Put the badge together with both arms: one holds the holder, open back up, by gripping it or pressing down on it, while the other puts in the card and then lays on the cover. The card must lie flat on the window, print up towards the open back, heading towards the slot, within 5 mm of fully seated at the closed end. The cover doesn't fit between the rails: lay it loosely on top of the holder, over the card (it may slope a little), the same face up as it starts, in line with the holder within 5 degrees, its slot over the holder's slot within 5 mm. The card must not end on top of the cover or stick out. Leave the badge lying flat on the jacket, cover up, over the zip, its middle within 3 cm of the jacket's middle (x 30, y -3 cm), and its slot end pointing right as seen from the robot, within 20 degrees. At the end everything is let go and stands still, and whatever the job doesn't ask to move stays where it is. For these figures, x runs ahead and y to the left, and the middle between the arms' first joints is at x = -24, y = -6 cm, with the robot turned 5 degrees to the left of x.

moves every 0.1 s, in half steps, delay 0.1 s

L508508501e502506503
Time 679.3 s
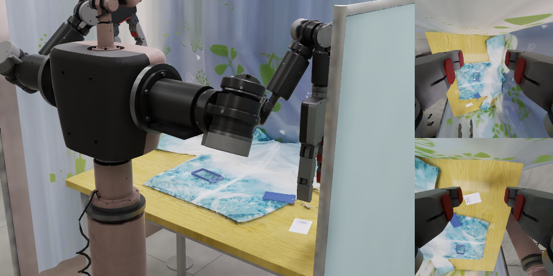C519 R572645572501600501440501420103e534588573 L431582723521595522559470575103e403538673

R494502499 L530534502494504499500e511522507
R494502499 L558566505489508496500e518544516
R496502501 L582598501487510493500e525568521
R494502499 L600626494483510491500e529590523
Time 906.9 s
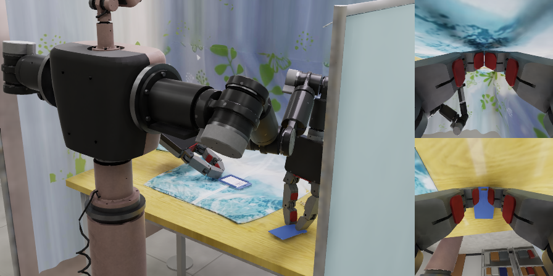C519 R564682589482598487560500420026e547606561 L513680681577549459547500588003e399601682

R489500486
R487500487497498502500
R488500489
R493500491497498502500
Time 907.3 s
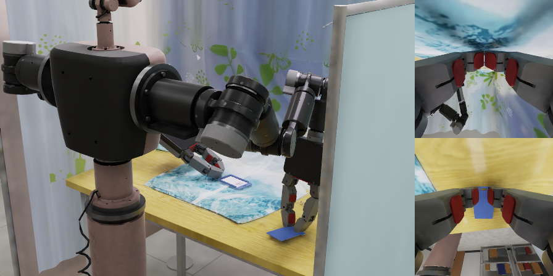C519 R562682586481597484561499421026e547606560 L513680681577549459547500588003e399601682

R491500492
R493500491500498503500
R491500492
R492500493497498502500
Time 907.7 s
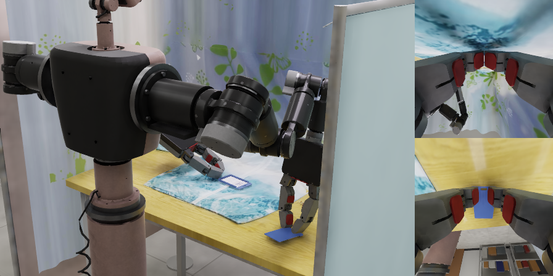C519 R561682584479596483562500422026e547607560 L513680681577549459547500588003e399601682

R495500494e511500494
R495500494e511504491
R498500494
R496500495
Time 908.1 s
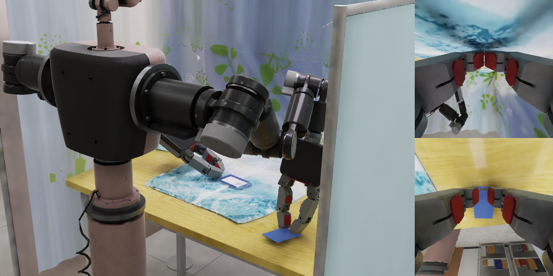C519 R559682583478596482563499423026e548607559 L513680681577549459547500588003e399601682

R495500494498498501500
R496500495
R498500497
R496500495498500501500
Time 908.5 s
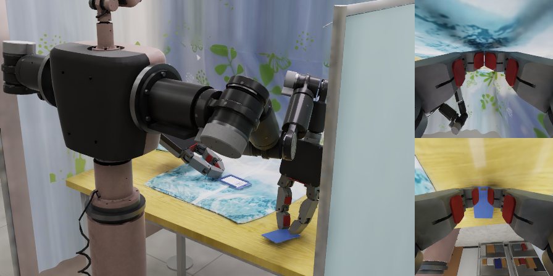C519 R559682582478596481564499423026e548608559 L513680681577549459547500588003e399601682

R496500495
R496500495
R496500495500498503500
R498500497
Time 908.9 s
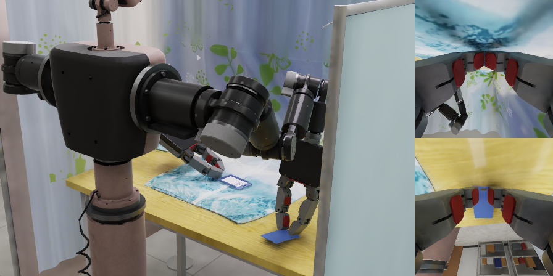C519 R558682581477595480564499423026e548608559 L513680681577549459547500588003e399601682

R496500495
R496500495
R498500497498500501500
hold
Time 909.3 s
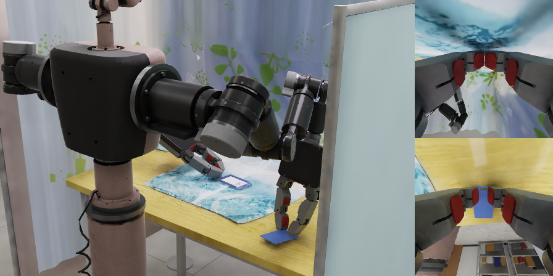C519 R557682580476595479564499423026e548608559 L513680681577549459547500588003e399601682

hold
hold
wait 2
R491500495498496501500
R483500491495494504500
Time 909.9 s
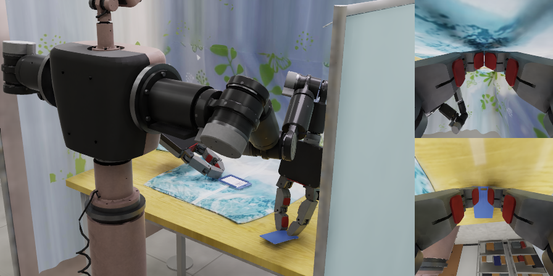C519 R557682580476595479564499423026e548608559 L513680681577549459547500588003e399601682

R480500491495494504500
R500500500500500500500
R500500500500500500500
R499508498
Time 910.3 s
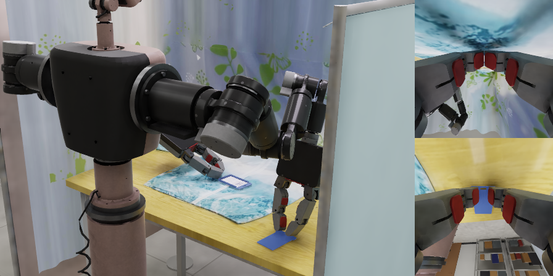C519 R555681579476594477566498425027e547608560 L513680681577549459547500588003e399601682

R506504501
R504500499e503496500
hold
hold
